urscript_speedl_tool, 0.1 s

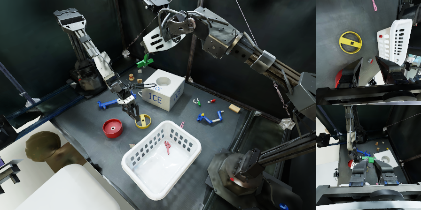R -31 253 502, -54 59 59, 74 0 67, 11. L -104 561 438, 47 81 -34, 48 -57 -67, 41. Camera 654, 0 73 68, 100 0 0

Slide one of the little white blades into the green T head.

speedl(in_tool([0.000, 0.000, 0.000, 0.00, 0.00, 0.00]), a=5) # right
rq_move(255) # right
speedl(in_tool([-0.030, 0.014, 0.020, 0.26, -0.04, -0.65]), a=5) # left
rq_move(83) # left
